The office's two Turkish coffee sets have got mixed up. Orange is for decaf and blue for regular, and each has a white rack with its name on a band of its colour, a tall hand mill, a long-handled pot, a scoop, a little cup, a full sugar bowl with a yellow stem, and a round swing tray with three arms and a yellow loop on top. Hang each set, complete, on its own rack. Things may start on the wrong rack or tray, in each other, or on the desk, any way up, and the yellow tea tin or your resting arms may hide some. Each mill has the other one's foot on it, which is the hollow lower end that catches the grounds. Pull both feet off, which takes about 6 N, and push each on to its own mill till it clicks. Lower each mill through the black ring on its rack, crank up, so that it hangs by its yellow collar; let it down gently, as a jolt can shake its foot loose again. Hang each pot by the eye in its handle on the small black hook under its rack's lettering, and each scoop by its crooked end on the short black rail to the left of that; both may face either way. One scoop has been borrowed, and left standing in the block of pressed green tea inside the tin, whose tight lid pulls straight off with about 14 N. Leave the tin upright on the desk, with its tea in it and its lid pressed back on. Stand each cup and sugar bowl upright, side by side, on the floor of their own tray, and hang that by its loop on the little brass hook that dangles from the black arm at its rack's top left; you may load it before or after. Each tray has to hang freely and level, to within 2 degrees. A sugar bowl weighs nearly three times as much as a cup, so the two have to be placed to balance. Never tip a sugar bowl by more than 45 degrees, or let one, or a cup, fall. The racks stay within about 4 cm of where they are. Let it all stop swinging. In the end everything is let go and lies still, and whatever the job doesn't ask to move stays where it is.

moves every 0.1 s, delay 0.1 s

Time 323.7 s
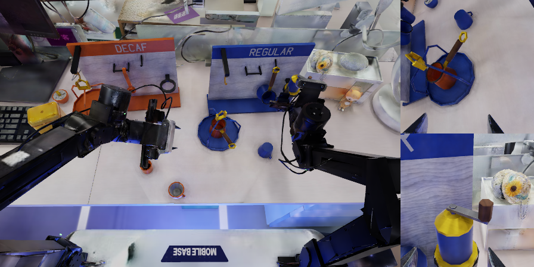C561 R574640368517515597599501483055 L491640323576563516478548415047

R500505499 L537510515515519521495
R500504499 L537514515515519521493
R500504499 L537516515515520521495
R500504499 L534517513514518520495
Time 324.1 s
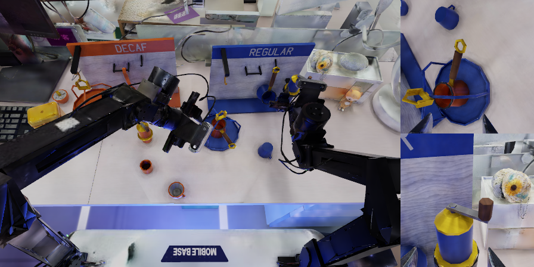C561 R574640368517516597599501483055 L507644329561578511445552435039

R500504499 L529517512512516518500
R500504499 L518512508509511513500
R500504499 L509508505506507509500
R500503499 L502502503503503505500
